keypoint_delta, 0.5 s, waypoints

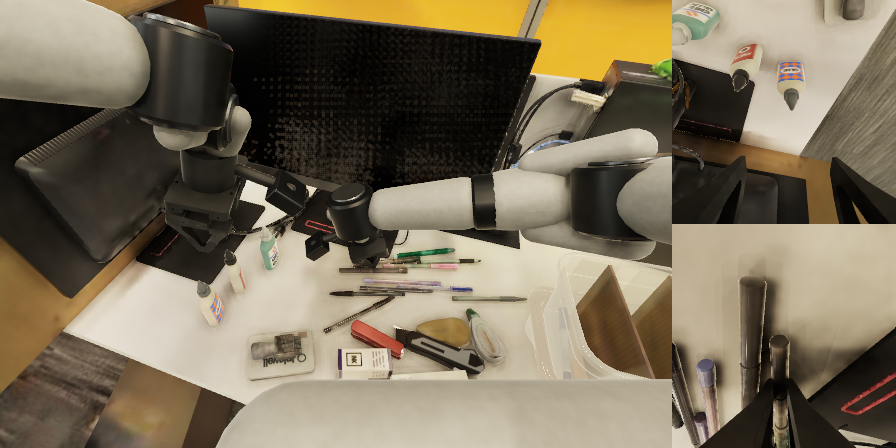R 73 528 407, 25 97 4, -13 -1 99, 8. L -164 319 299, -26 97 1, -3 0 -100, 55. Base. Camera 538, 0 72 69, 100 0 0

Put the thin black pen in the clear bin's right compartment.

R496456500500501511500500501 L500500500500500496500500505 B500500500
